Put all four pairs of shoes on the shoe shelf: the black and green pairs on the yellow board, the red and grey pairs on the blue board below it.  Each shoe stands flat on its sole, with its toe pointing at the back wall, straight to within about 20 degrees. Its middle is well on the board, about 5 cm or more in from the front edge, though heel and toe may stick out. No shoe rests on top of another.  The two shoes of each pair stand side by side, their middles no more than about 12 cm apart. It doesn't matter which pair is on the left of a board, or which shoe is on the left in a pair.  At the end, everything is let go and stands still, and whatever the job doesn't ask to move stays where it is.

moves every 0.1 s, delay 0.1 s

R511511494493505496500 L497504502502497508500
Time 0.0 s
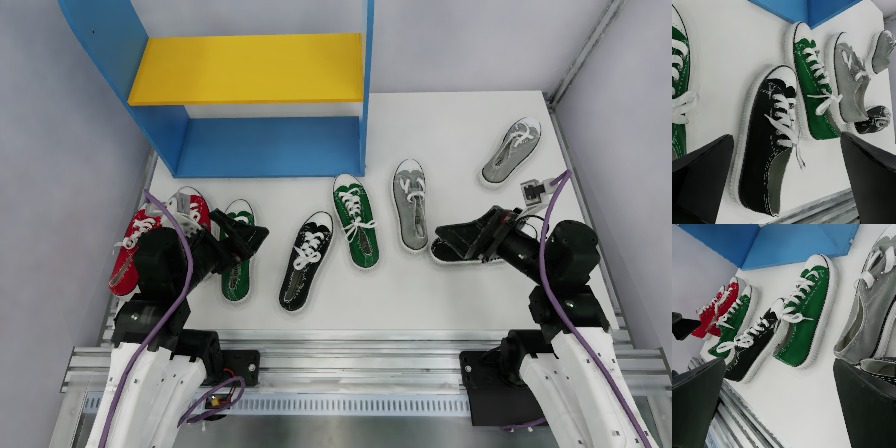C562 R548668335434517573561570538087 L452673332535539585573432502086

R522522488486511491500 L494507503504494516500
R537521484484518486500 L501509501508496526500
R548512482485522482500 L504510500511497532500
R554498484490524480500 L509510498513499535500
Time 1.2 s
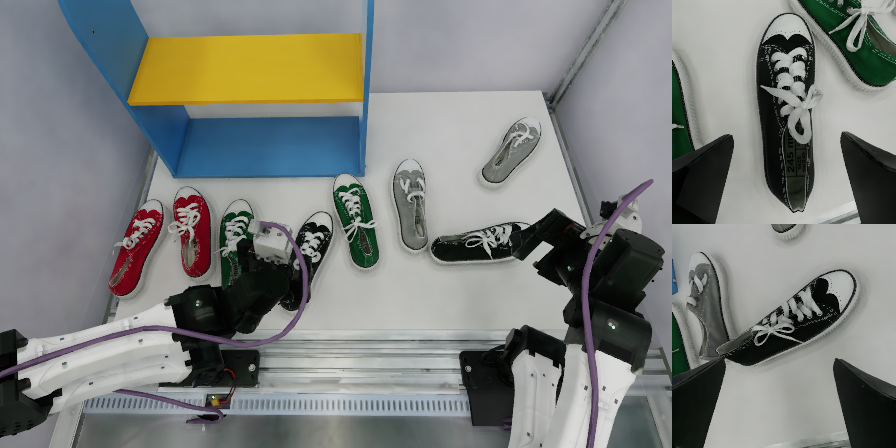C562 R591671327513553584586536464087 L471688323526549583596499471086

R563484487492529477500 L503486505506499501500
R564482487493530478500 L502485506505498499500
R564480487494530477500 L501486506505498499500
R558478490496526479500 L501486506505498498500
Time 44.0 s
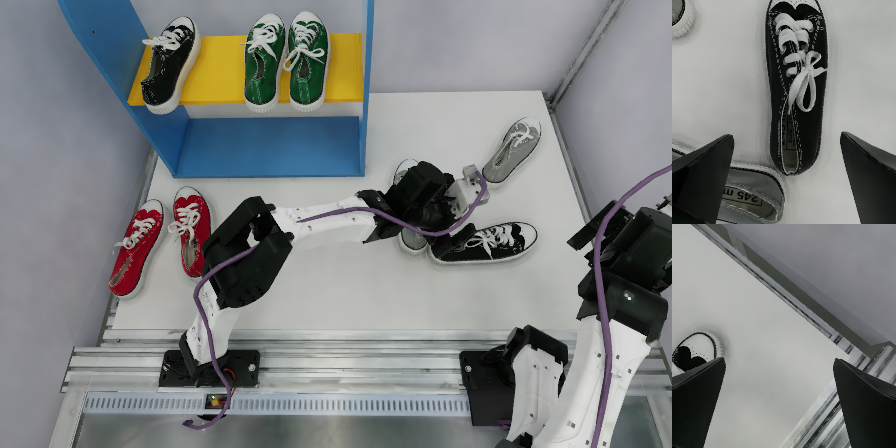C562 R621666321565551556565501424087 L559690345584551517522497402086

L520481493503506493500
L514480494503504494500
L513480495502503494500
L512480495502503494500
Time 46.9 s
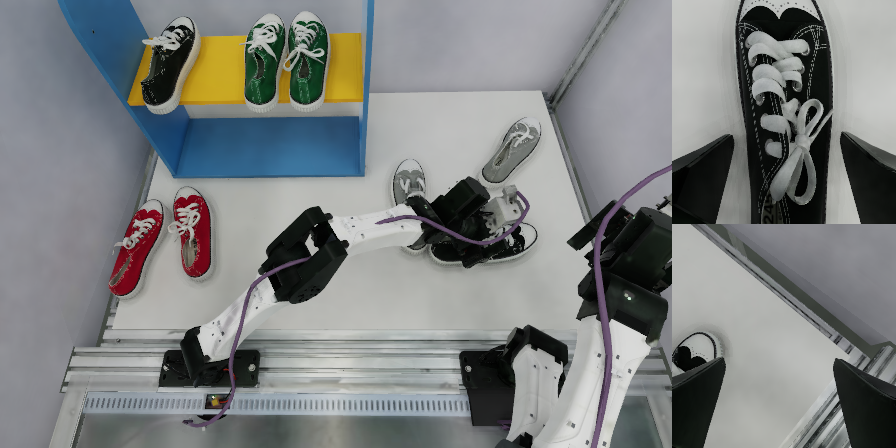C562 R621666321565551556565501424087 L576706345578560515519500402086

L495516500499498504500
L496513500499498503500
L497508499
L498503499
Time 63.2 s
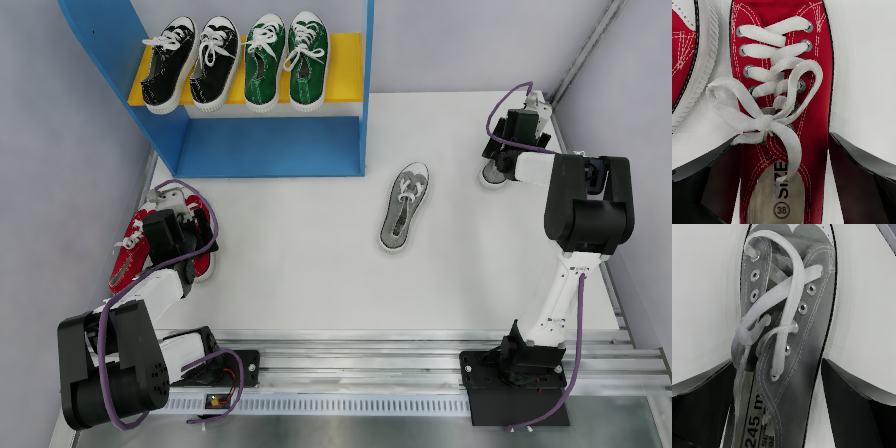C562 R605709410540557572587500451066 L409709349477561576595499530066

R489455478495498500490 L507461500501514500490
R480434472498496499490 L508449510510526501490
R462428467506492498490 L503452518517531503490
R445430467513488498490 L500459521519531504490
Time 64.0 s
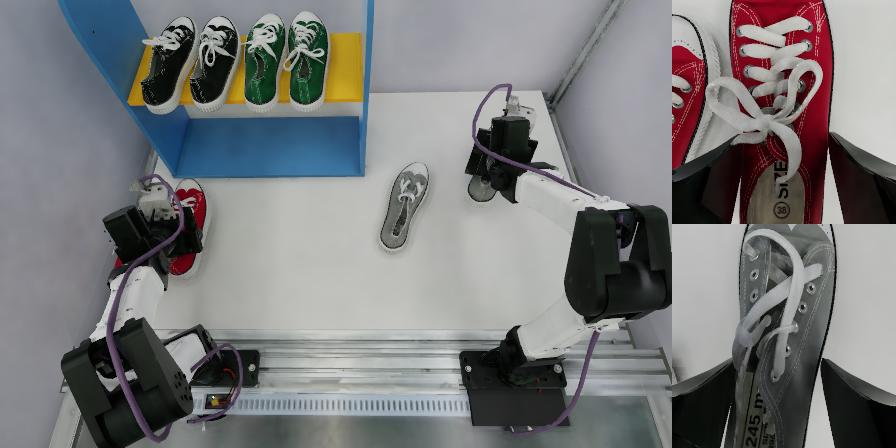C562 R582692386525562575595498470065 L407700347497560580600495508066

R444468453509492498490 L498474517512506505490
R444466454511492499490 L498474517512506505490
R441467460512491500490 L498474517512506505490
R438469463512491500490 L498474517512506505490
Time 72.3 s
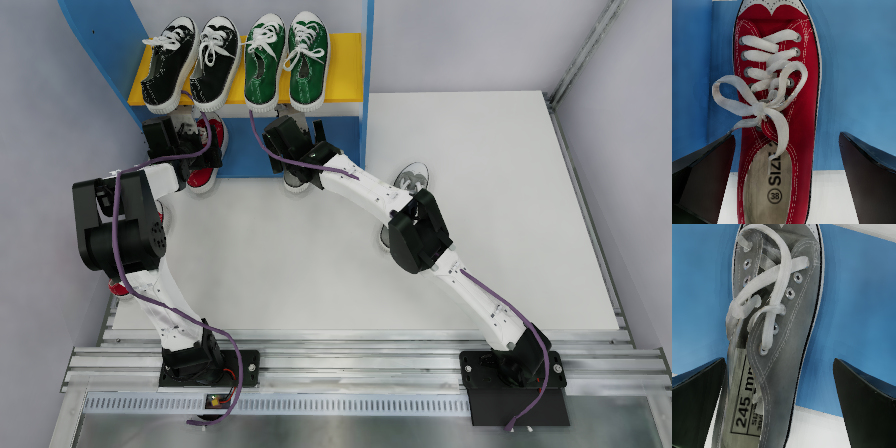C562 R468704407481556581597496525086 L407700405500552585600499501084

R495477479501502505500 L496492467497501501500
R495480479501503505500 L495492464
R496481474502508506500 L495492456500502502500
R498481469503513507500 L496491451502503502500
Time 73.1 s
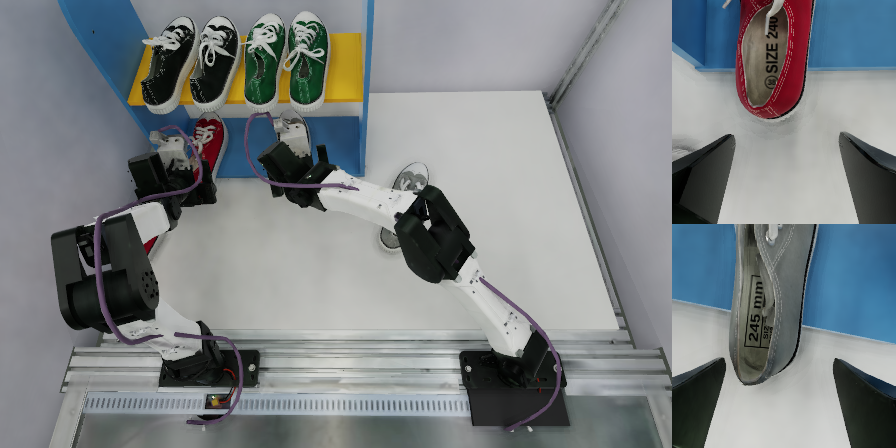C562 R471703385488560579598496518086 L407701377499557582600497503084

R518459433511511506500 L494474438501506501500
R532453443509511504500 L488472441498508502500
R555458471509518504500 L474482447491511503500
R574466493509524504500 L466494450484514503500
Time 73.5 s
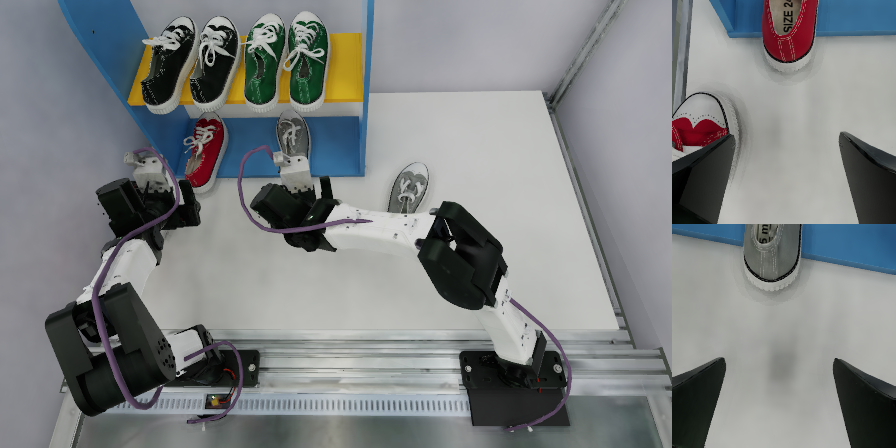C562 R476693361490555583599498514086 L401690357497553585600501504084

R589481504508528501500 L461498458482517503500
R596492507507528499500 L462498462482518503500
R598495507506528497500 L469500468485517502500
R596494505506526497500 L474499473488514501500
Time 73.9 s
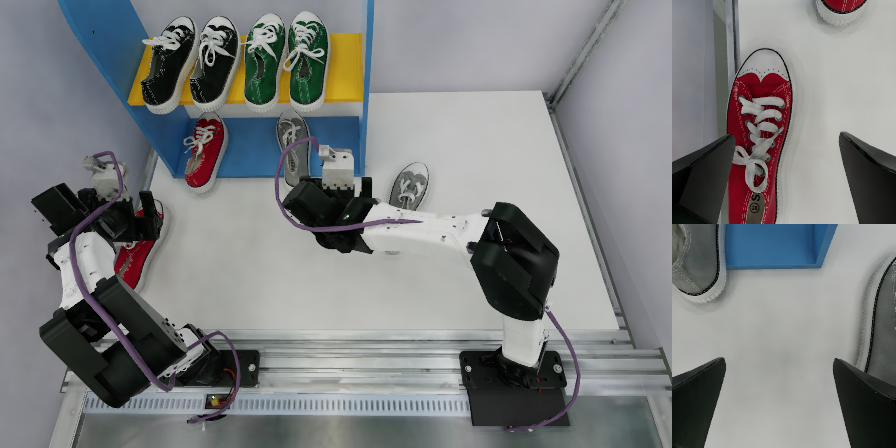C562 R502688363508551585600499491086 L383687347498566575600506498084

R585491503506523498500 L483497482493511501500
R576491502506521498500 L487496488497508500500
R558494501505516497500 L495496494499506499500
R544497500504513497500 L499496498501505498500
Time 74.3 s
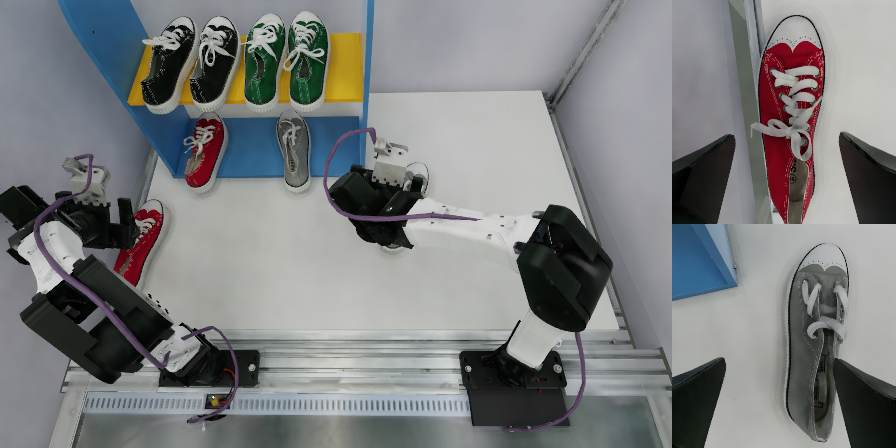C562 R524685365524549584596501472086 L375686343499571571599509493084

R528500498502508496500 L503496499502505498500
R519501497502506496500 L505497499502504498500
R513500497502505496500 L505497499502504498500
R512500497502505496500 L505497499501503497500
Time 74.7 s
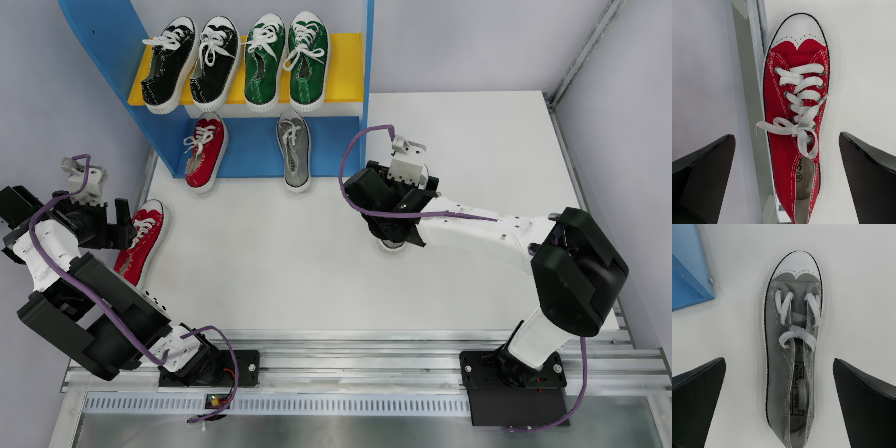C562 R528685365526548583595501469086 L375686343499571571599510492084

R512499497502505496500 L505497499501503497500
R512499497502504496500 L504497499501503498500
R510499498502504496500 L503498499501502498500
R508500498501503497500 L502500499
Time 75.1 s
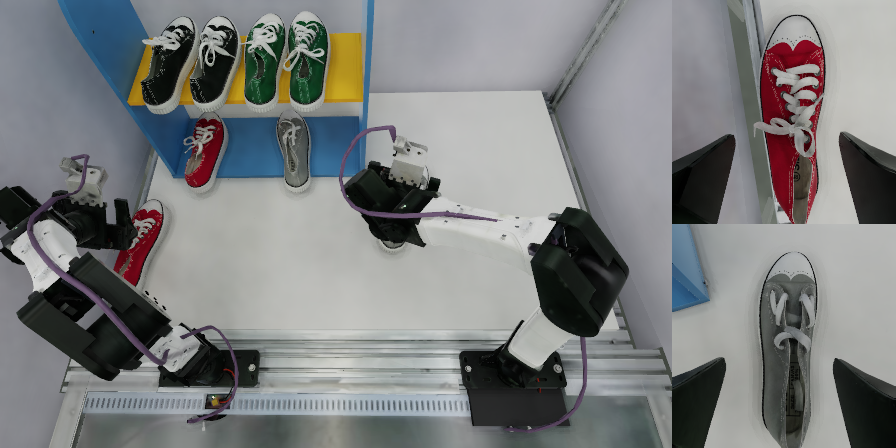C562 R530686365530547583594500467086 L376685343502570571599508490084

R504499499
hold
hold
hold
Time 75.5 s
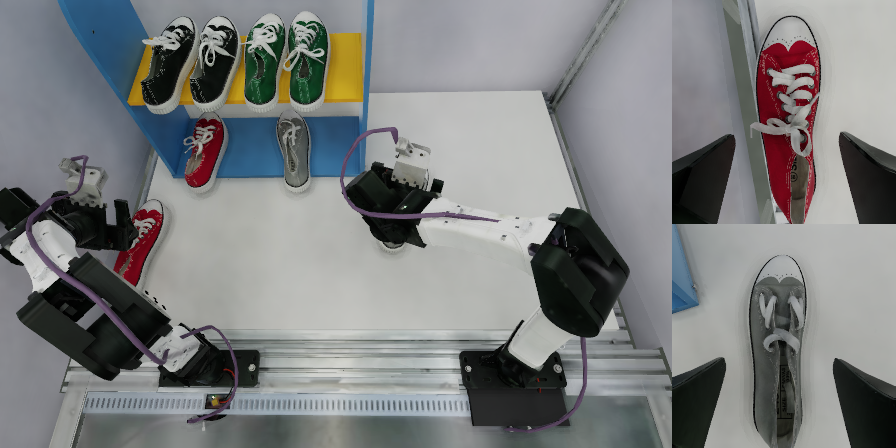C562 R532685364532546583593498464086 L376685343503570572599507489084

R498500501
R498500501
R497500501
R498500501
R498500501
R498500501
R498500501
R496510501494497503500 L494499500504494499500
R495520501488496506500 L489498500508488497500
R495530505483496509500 L486504496511483496500
R495538509479496510500 L488511493513481494500
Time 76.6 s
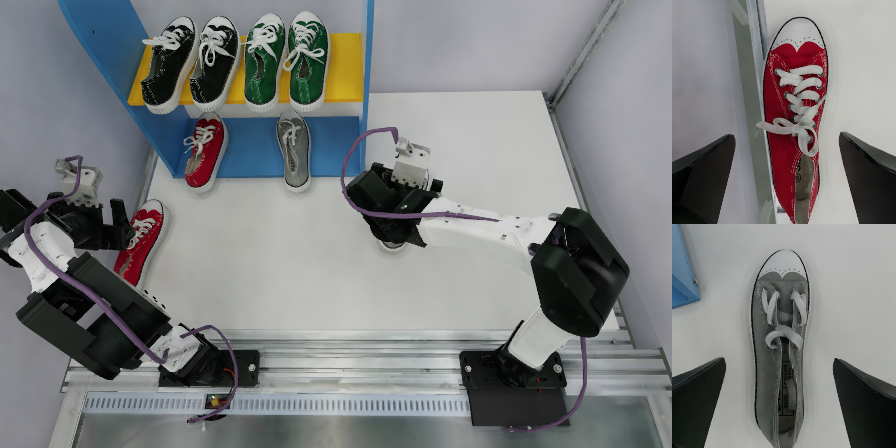C562 R531687364530550581594499466086 L374685343499568573600507494084

R494540513484497509500 L493523494511487498500
R491541514489498507500 L493529498509493502500
R491541509495498505500 L496536502506498504500
R490542507498498504500 L497541503504499503500
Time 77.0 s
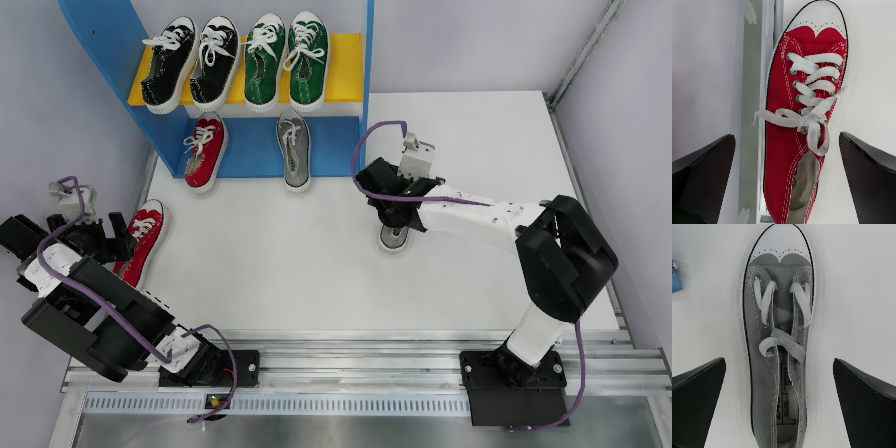C562 R532697369527562574593501464086 L372695339492563577600503508084

R496540501497498502500 L503543500501499498500
R502540495495498499500 L510540496499499495500
R502529495495498499500 L509524497500499496500
R501520496497499499500 L506512498
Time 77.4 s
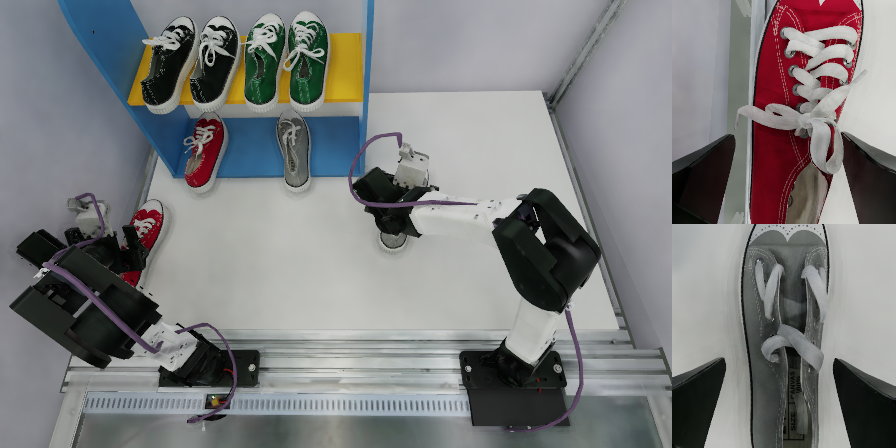C562 R532706368527563573594500465086 L373708338494565576600500508084

R500514498 L504505500
R500513498 L504504500
R501513498497499500500 L505505499
R501513498497499500500 L506505498
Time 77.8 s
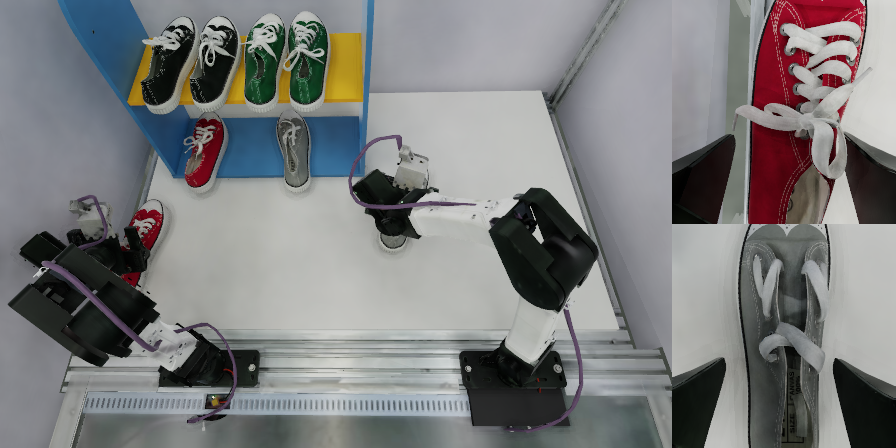C562 R532706368527563573594500465086 L373708339493564577600501508084

R502512498497499500500 L506505498
R501509498 L504503499
R500504499
hold
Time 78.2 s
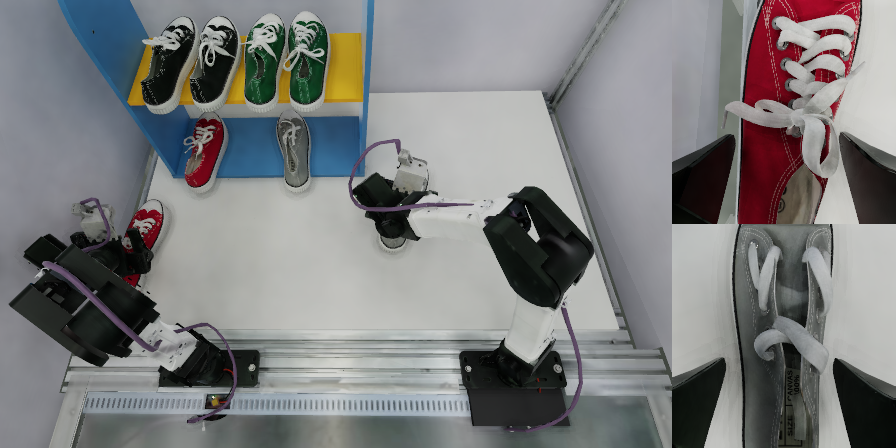C562 R532710367526565572594499466086 L374709338494564577600499509084

hold
hold
hold
hold
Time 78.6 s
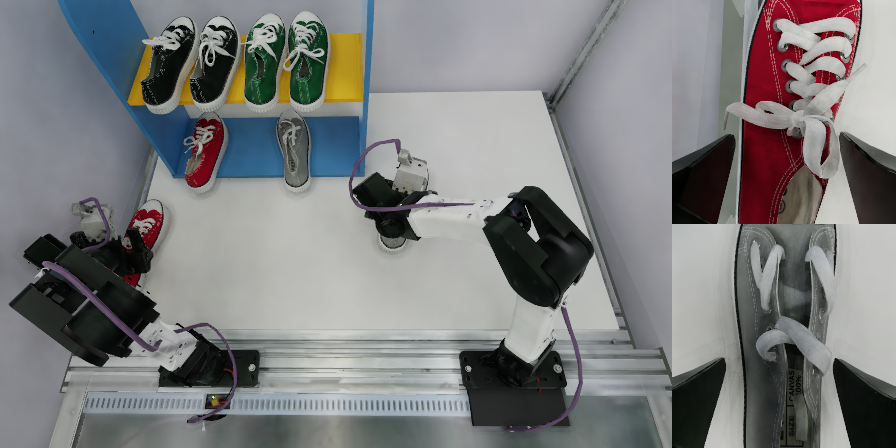C562 R532710368526565572594500466086 L374709339494564577600499509084

R500499500500500500460 L501500499500500500460
R500499500500500500460 L501500499500500500460
R500499500500500500460 L501500499500500500460
R499499500500500500460 L501500499499501500460
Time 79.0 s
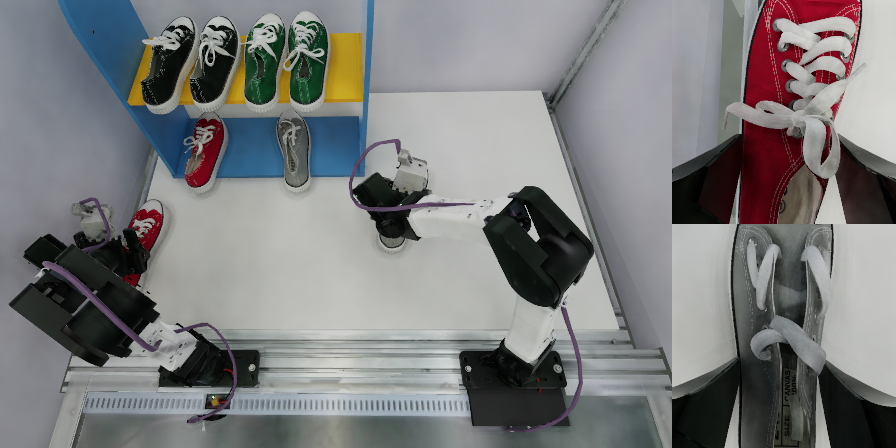C562 R532710367526565571594499466060 L374709338494564577600499509068

R499499500500500500460 L501500499499500500460
R499499500500500500460 L501500499499500500460
R504490494498501498490 L506490496497499497490
R509481488496501496490 L511480492495499493490
R503464480498499496490 L523464494497495495490
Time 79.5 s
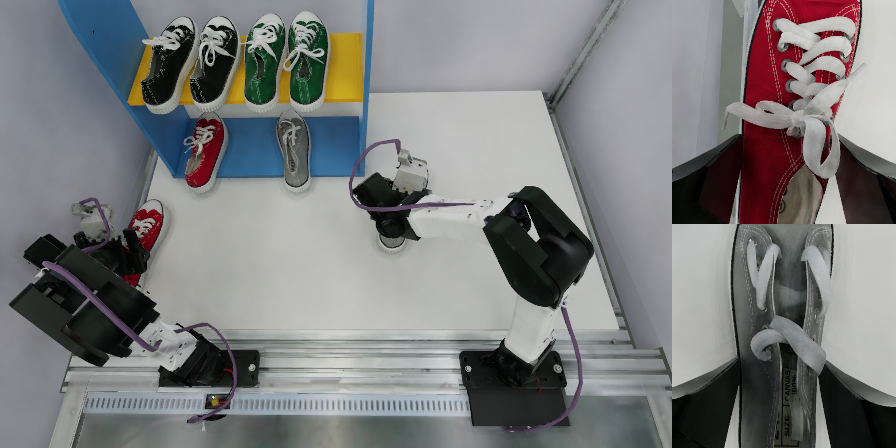C562 R532710367526565571594499466060 L375709338495565576600497509068

R496447472500497496490 L530450500501492498490
R471447470506492499490 L544452508506489503490
R443450476513488504490 L555464512510487505490
R426459488516486506490 L563484508508484503490
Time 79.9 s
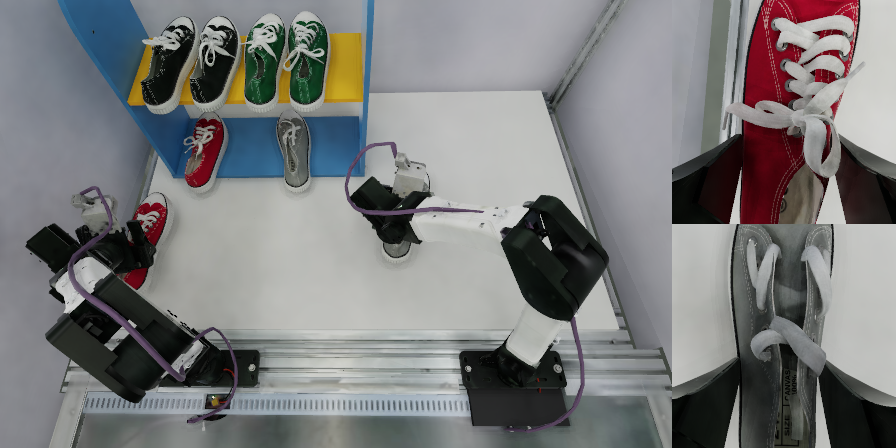C562 R527703356522568570597493476060 L389697337491563577599497513068

R423466497517486504490 L559491506508481502490
R427471507516489503490 L552482516512480504490
R429476512516490501490 L548473524517480506490
R438477512515492501490 L543472535517485504490
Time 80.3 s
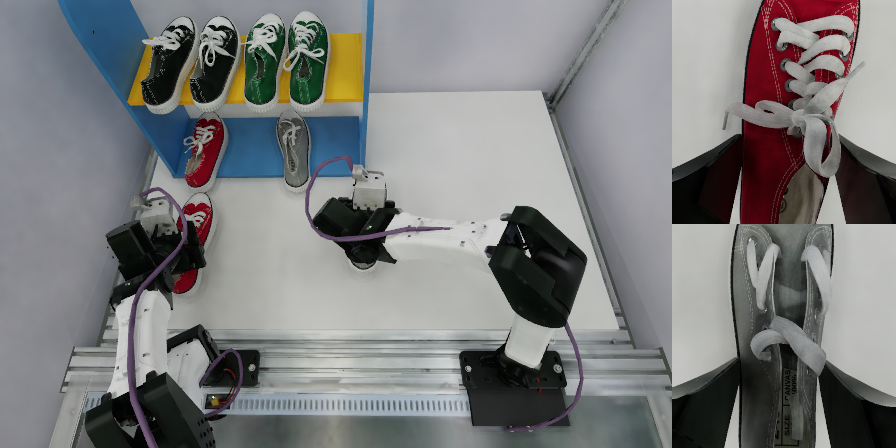C562 R508701352508566575600497492060 L412700337490563577599497515068

R444474512514493502490 L537472544516489503490
R457472512514496503490 L522475542513491502490
R466470513513499503490 L513476540511493502490
R478471512512501503490 L504468535514494501490
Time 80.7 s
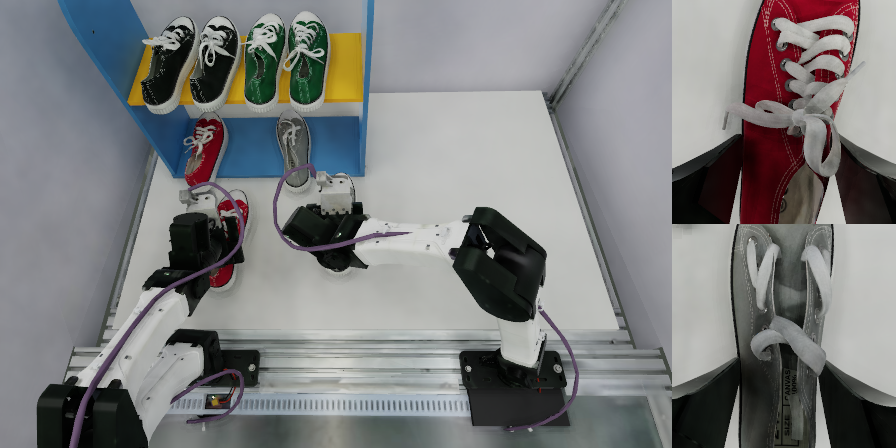C562 R492702351500563577600496503060 L430705341491568573599500512068

R485472512512503503490 L499456537519494501490
R491474510511503503490 L496455535520494501490
R492474510511503503490 L497458532519495501490
R492474510510503503490 L497460530517495501490
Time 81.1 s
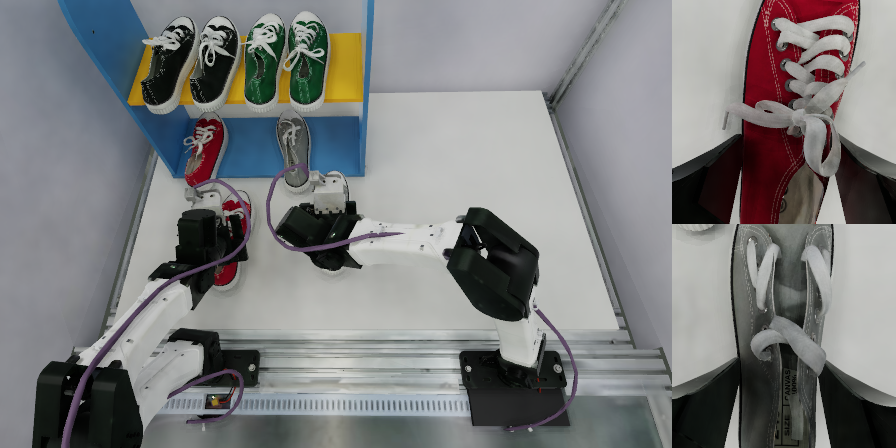C562 R491702352500563578600497503060 L430704343490567574599499514068

R492475510510503503490 L497461529517495501490
R492475510510503503490 L497463528516496501490
R494480508508503502490 L497471522513497501490
R498486506506503501490 L498482513509498500490
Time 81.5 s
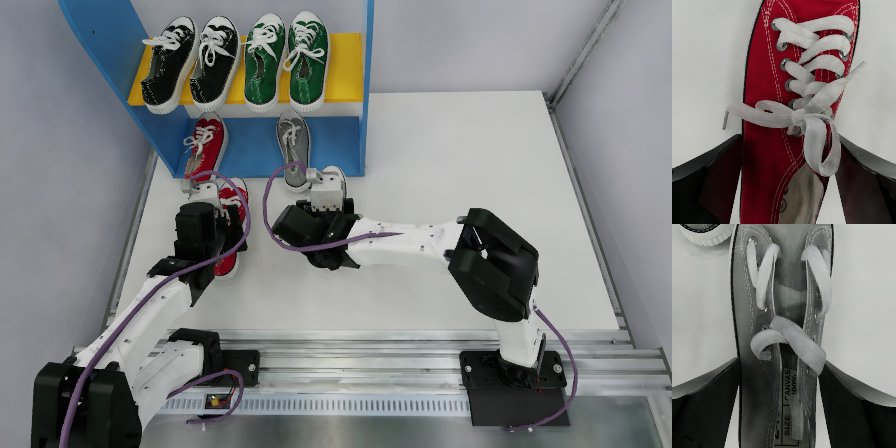C562 R488697353499558582600499502060 L429697349487558580599499517068

R501493504503502500490 L499492506505499500490
R503498502 L500497502
R502501500
L501501499
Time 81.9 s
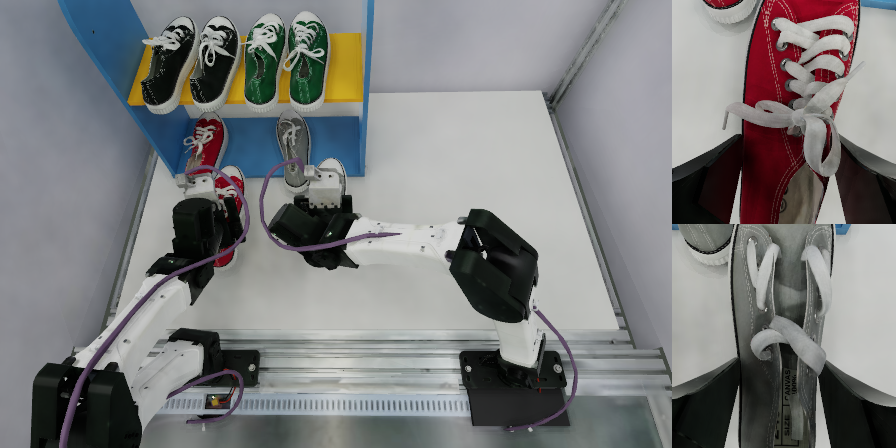C562 R488695354500555584600498500060 L428694351485554583598499518068

L501502498
L501503498
L501504497
L501504498
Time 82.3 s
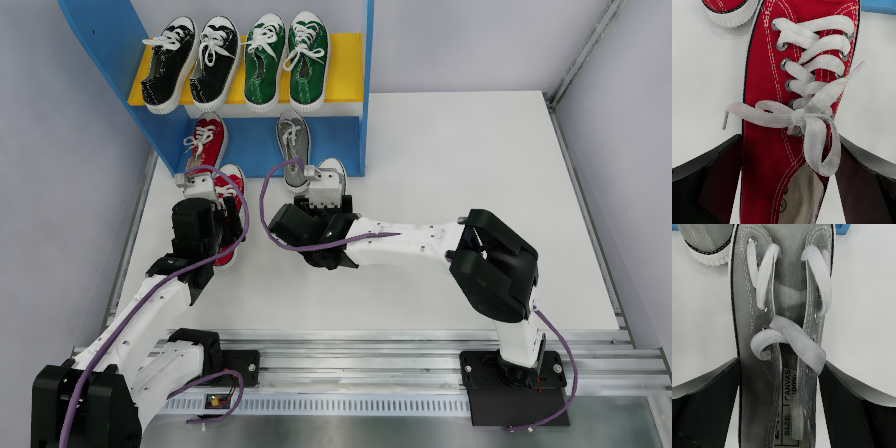C562 R488695354500555584600498500060 L428694351485554583598498518068

L501504498
L501504498
L501504498
L501504498
R496503516500498501490 L503500519503501500490
R491505533501496503490 L504496540507502499490
R490510553501495503490 L503502559507502499490
R490517567501495502490 L502502571507502499490
R489520571500494501490 L500496579508501500490
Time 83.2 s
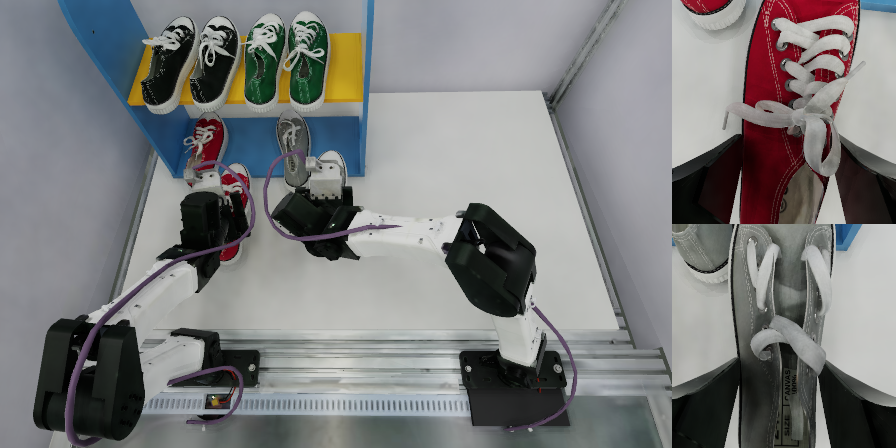C562 R488696363500554584600499500060 L430700358487557581599498517068

R487520568500493501490 L498494582508501501490
R486515561499493501490 L497496575507501501490
R485511554499493502490 L496500565504501501490
R485505549499493503490 L494501556
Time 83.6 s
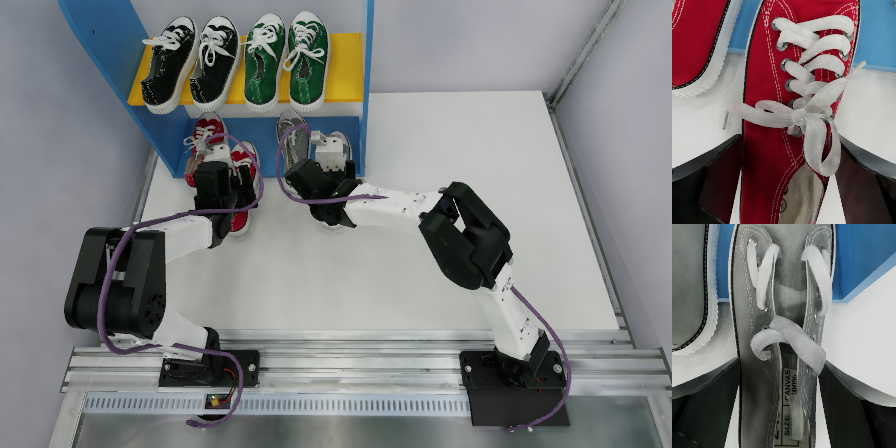C562 R490704386503555584600495499060 L431704381488555582599497517068

R488503546499493503490 L494500552501501502490
R490502542499494502490 L494497550
R491503538498495502490 L494496549
R492504534498495501490 L494497545
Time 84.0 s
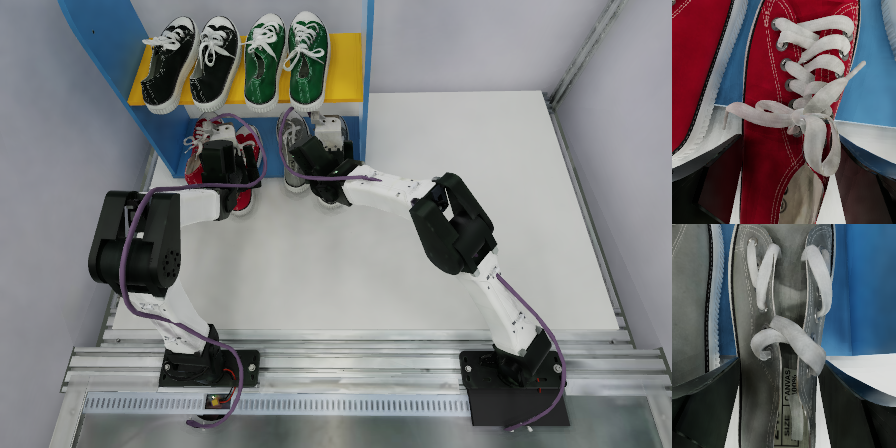C562 R489704400502554584600497500060 L431705396488554583599497516068

R493505530497495501490 L493500541498500502490
R492503526497495501490 L492500533497500502490
R492501523498495502490 L492499527497500502490
R491498516499495503490 L492499516498500502490
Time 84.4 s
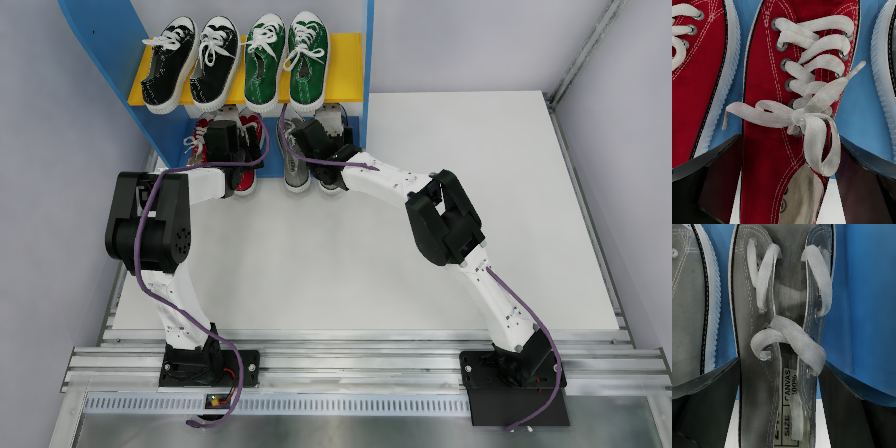C562 R489705408502554584600496500060 L431704407488553584599496516068

R491498510500496503490 L491499510
R490499505500496503490 L491500505
R490500503500496503490 L491501504
R490501503500496503519 L492500504498500502519
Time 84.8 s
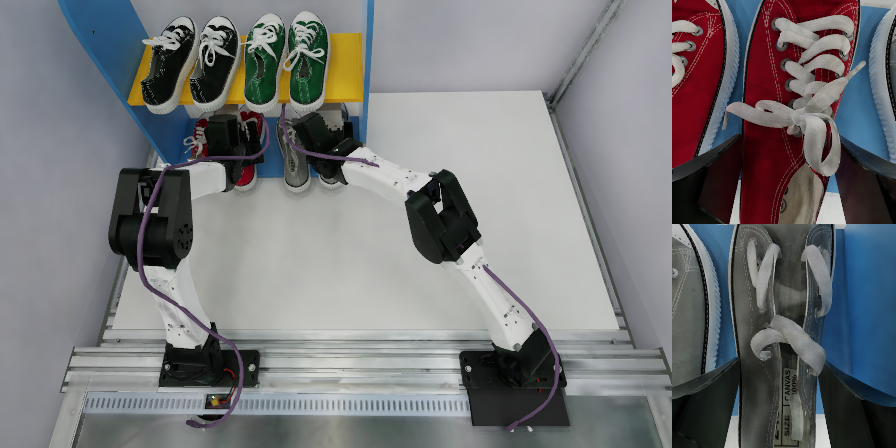C562 R489704411502554584600497500060 L431703409488553584599496516068

R491501502499496503519 L492500504499500502519
R491501502499496503518 L492500505499500502518
R492504501499496502500 L491504501497500502500
R495512497497496500500 L492510497495500502500
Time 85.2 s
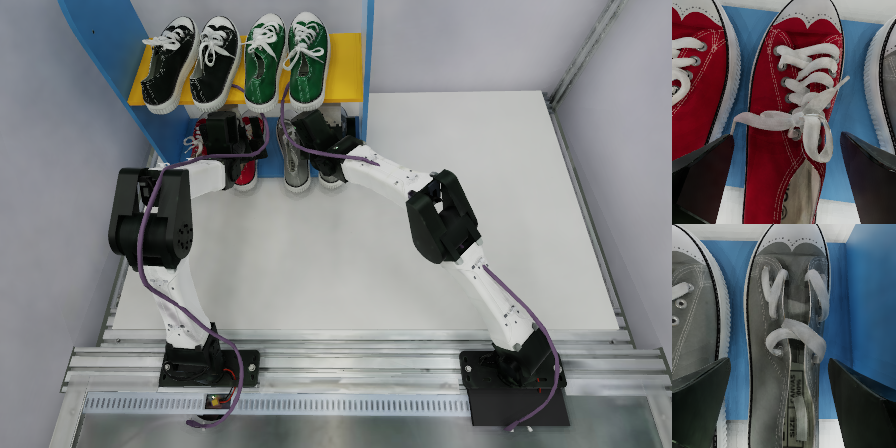C562 R487700413500552586600500500078 L430700412488549586599496517086

R498514496496497499500 L494514494494501502500
R499514497497498499500 L498516493493501501500
R500502498499498499500 L500506493496502503500
R501491498502499499500 L500493495500502504500
